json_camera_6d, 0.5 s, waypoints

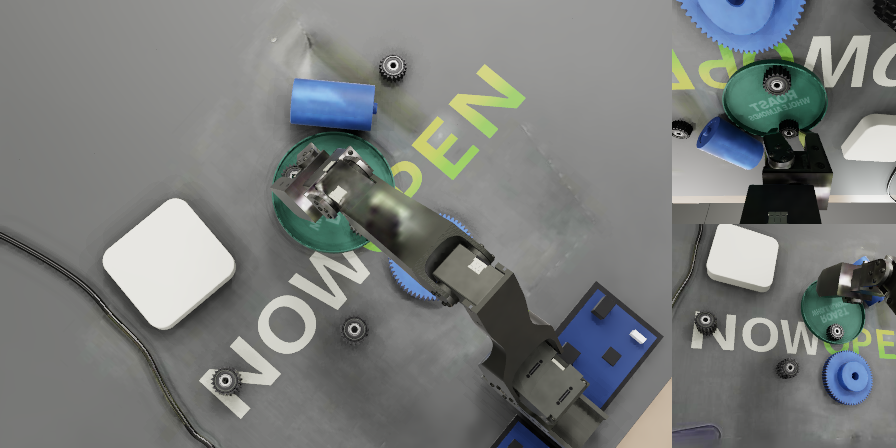R -22 -35 713, -30 -10 95, -68 72 -14, 18. Camera 714, 0 -19 -98
{"arm": {"position": [-0.022, -0.035, 0.713], "rotation": [0.673, 0.686, 0.279, -0.678, 0.722, -0.138], "gripper": 0.018}}

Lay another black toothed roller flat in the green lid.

{"arm": {"position": [-0.011, -0.050, 0.691], "rotation": [0.606, 0.762, 0.228, -0.752, 0.642, -0.147], "gripper": 0.033}}
